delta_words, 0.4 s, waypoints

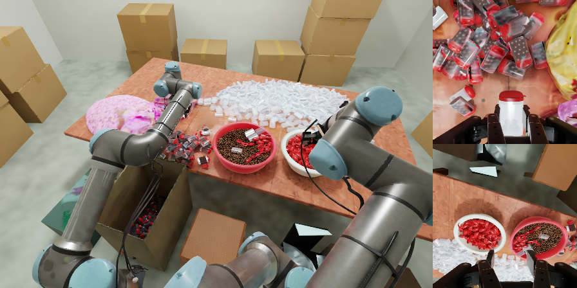R 326 514 489, 5 86 50, -100 4 3, 54. L -196 827 1017, 6 100 2, -94 5 33, 35. Camera 952, 0 73 69, 100 0 0

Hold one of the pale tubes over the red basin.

R open 1 L up 14 ccw 1 tipright 1 close 19
